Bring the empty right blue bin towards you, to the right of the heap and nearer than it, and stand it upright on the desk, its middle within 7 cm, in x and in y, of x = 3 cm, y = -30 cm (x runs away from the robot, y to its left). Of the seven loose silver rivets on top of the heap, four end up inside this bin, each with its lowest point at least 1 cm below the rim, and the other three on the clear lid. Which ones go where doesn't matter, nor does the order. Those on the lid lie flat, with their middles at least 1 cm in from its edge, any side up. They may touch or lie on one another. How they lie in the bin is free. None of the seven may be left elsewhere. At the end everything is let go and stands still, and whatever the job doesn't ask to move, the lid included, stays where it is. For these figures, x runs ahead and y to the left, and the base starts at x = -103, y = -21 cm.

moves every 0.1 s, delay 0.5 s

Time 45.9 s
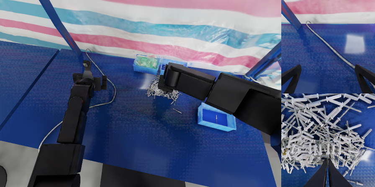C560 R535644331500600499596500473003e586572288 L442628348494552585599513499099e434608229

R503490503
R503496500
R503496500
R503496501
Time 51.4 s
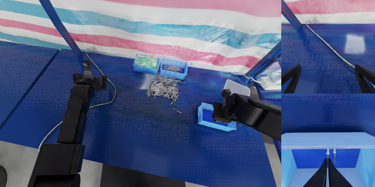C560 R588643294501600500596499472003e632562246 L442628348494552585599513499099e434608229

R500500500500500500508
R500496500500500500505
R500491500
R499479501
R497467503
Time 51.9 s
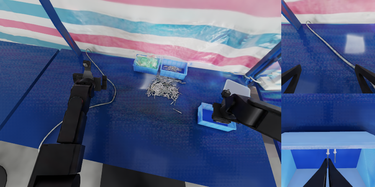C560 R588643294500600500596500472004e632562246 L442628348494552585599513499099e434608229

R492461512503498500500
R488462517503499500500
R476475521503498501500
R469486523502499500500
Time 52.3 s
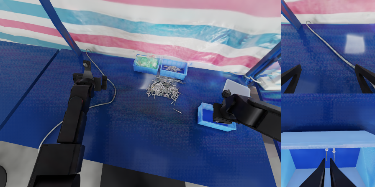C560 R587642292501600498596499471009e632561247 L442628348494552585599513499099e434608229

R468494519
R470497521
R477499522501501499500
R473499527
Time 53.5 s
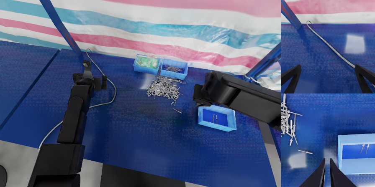C560 R563630310500600499594500466009e617565269 L442628348494552585599513499099e434608229

R479497520
R484499519
R481500522501502498500
R472498528
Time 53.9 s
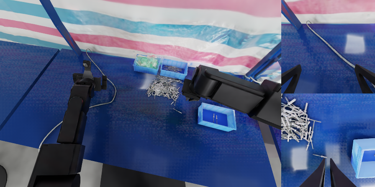C560 R554630316500600499594500465009e608567277 L442628348494552585599513499099e434608229

R478496521
R484498520501502499500
R484500520
R482498522
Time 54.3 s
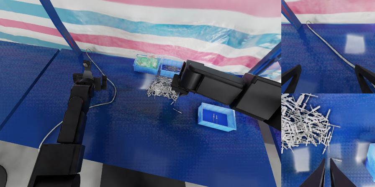C560 R544631323500600499593500463009e598568284 L442628348494552585599513499099e434608229

R482498520502501499500
R490502517
R495502512
R497503509
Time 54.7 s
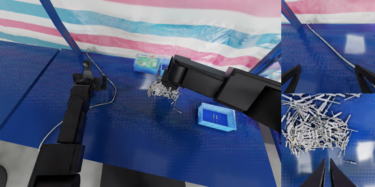C560 R535632329500600498592500462009e588569289 L442628348494552585599513499099e434608229

R500505509
R499506506
R499507504
R499506501
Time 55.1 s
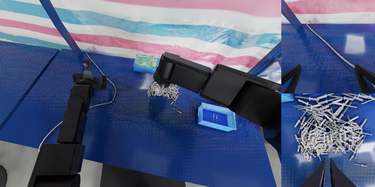C560 R528633333500600498592499461009e581569292 L442628348494552585599513499099e434608229

R501507500
R501507501
R501508501
R501505501
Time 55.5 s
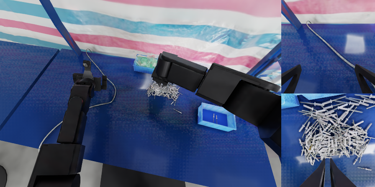C560 R527635336500600500592500461009e579570292 L442628348494552585599513499099e434608229

R501502500
hold
hold
R502503501
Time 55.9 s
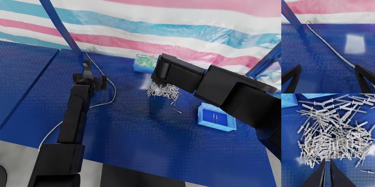C560 R527638336500600500592500461009e578571292 L442628348494552585599513499099e434608229

R502505500500501500500
R503508500
R502509500
R501508500
R501507500
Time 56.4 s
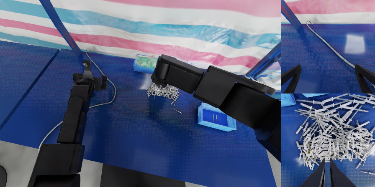C560 R527638336500600500592500461009e577572291 L442628348494552585599513499099e434608229

R500506500
R500506500
R500505499
R501505499
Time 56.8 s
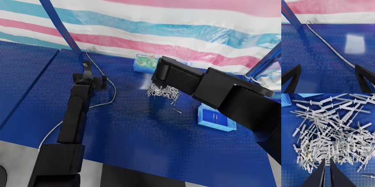C560 R528641336500600499592500460009e577574290 L442628348494552585599513499099e434608229

R501505498
R501506497
R501506497500500499492
R501506497500500499492e498508495
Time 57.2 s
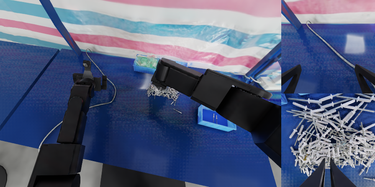C560 R527643335500600499592500460009e576575290 L442628348494552585599513499099e434608229

R500506496e498508495
R500506495
R501500496
R501495495
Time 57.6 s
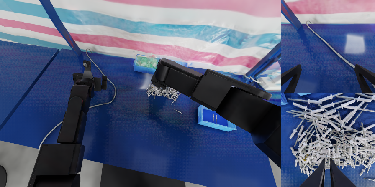C560 R528643336500600500591500459003e576575289 L442628348494552585599513499099e434608229

R502486499
R501478504
R501471508
R503466512504499500498
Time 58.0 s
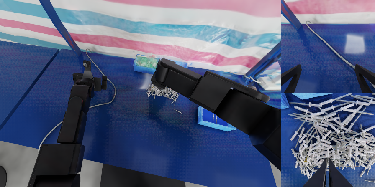C560 R527643336500600501591501459003e576576289 L442628348494552585599513499099e434608229

R502476509503498500498
R502487506503498500498
R503493504
R503494503
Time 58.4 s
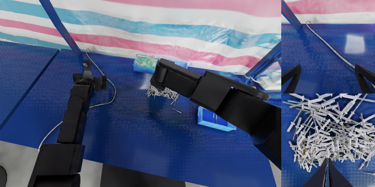C560 R527639334500600497591499459003e576574290 L442628348494552585599513499099e434608229

R503494503
R503494503
R503495504
R501496504
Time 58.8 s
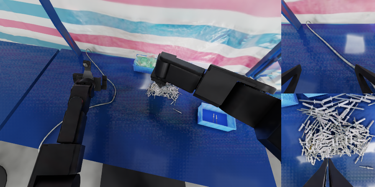C560 R526635335500600499591500459003e578571292 L442628348494552585599513499099e434608229

R500497503
hold
hold
hold
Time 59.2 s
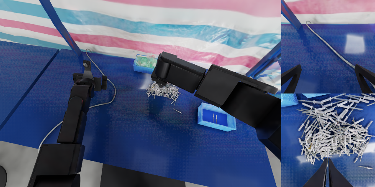C560 R527634335500600499592500460003e578571292 L442628348494552585599513499099e434608229

hold
R504500498
R507499495
R516499489500499500498
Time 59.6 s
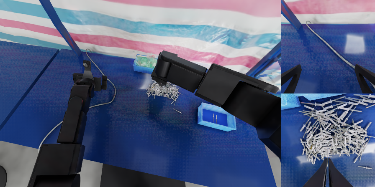C560 R527633335500600500592500460003e579570292 L442628348494552585599513499099e434608229

R521500483
R527501478499498500498
R528504471498497500498
R524504473
R524503474499498500498
R524502473499497501498
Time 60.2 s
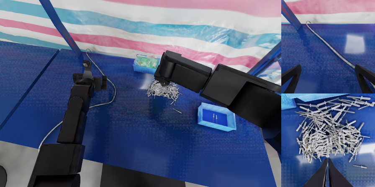C560 R533631334500600502592501460003e585570290 L442628348494552585599513499099e434608229

R528502471
R518503480
R515501482500498501498
R520499480e524494483
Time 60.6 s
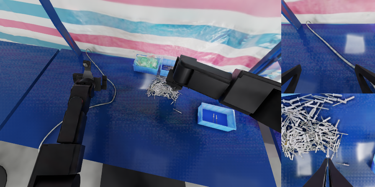C560 R544630326500600501593500463003e597569284 L442628348494552585599513499099e434608229

R529501473499498501498e530493476
R522501482
R516502481
R518500479499498501498
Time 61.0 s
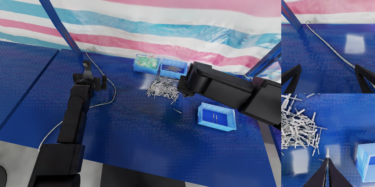C560 R553630318500600500594500465003e608567277 L442628348494552585599513499099e434608229

R529500474
R522501482
R517501482499499501498
R519500479500497502498
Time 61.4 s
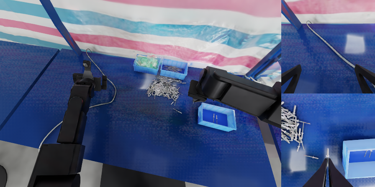C560 R562629311500600500594500467003e617564270 L442628348494552585599513499099e434608229

R526501475
R526506478498500500498
R518509482499498501498
R516518483
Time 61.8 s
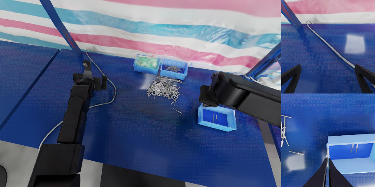C560 R571628305500600501595500470003e625561262 L442628348494552585599513499099e434608229

R513523486
R506520491
R506519496498503499498
R503518498
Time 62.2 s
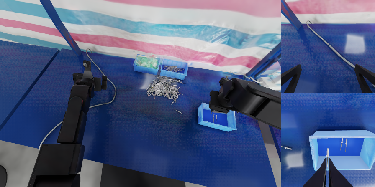C560 R581629298500600501596500473003e631559254 L442628348494552585599513499099e434608229

R503519497
R499518497
R499517497
R500514498e496512494
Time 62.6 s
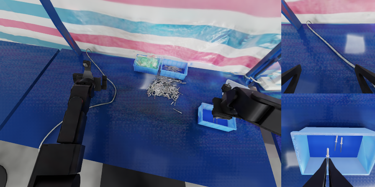C560 R584634295500600501596500474003e632560249 L442628348494552585599513499099e434608229

R500515496
R498515497
R499514497
R499511498
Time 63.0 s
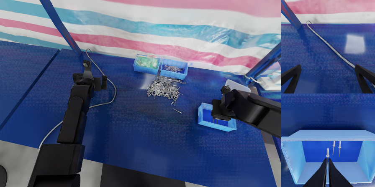C560 R585638295501600501596499473003e632561249 L442628348494552585599513499099e434608229

R500509497
R499508497
R499507497
R499507497
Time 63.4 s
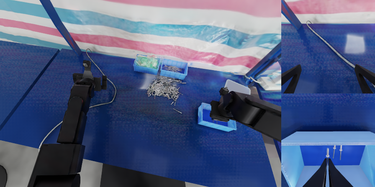C560 R585641295501600500596499473003e631563248 L442628348494552585599513499099e434608229

R499507497
R499506498
R500503499
hold
hold
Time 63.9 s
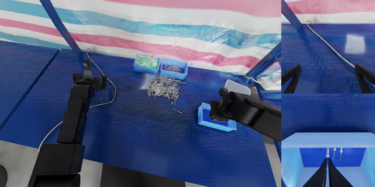C560 R585642295501600500596499473003e631564248 L442628348494552585599513499099e434608229

hold
R500500500500500500514
R500500500500500501507
R500496500500500501505
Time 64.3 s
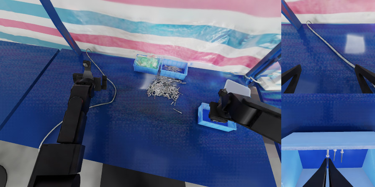C560 R585643294501600499596499472003e630565247 L442628348494552585599513499099e434608229

R501492499
R501481500
R498471502
R493463509503498500500
R488461515503497500500
R476473520503496501500
